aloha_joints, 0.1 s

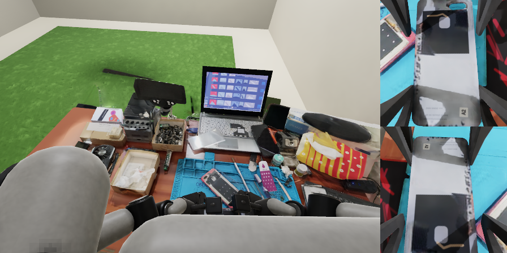R joints -4 74 -57 -125 -2 6 -27, 256 -83 57, 1 67 -74, 100 -1 1, 84. L joints 11 60 -49 -134 -18 23 -35, 255 -1 54, 2 -66 -75, -100 2 -4, 71. Torso joints 251. Base. Camera 65 61 678, 68 0 -73, 1 -100 2
[0.185, 1.055, -0.848, -2.334, -0.314, 0.403, -0.619, 0.79, -0.071, 1.297, -1.003, -2.181, -0.030, 0.099, -0.474, 0.93, 0.251, 0.000, 0.000, 0.000]

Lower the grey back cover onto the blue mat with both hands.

[0.185, 1.055, -0.848, -2.334, -0.314, 0.403, -0.619, 0.73, -0.070, 1.297, -1.003, -2.181, -0.031, 0.101, -0.474, 0.84, 0.251, 0.000, 0.000, 0.000]
